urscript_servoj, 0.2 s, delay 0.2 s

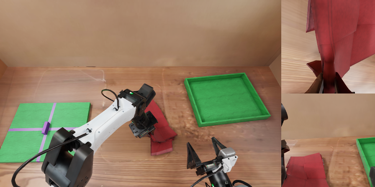R joints 1 1 2 -1 -14 10, 238 -209 199, 97 24 -2, 24 -96 -17, 97. L joints -35 121 98 -63 22 -64, 311 -35 101, -16 -36 -92, 51 -83 24, 11. Camera 62 5 783, 55 0 -83, -1 -100 0
servoj([0.0224, 0.0138, 0.0297, -0.0216, -0.2423, 0.1690]) # right
rq_move(0) # right
servoj([-0.6191, 2.1042, 1.7031, -1.1045, 0.3823, -1.1213]) # left
rq_move(225) # left

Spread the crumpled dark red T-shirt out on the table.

servoj([-0.7975, 2.1552, 1.5890, -0.9997, 0.0497, -1.3674]) # left
rq_move(255) # left
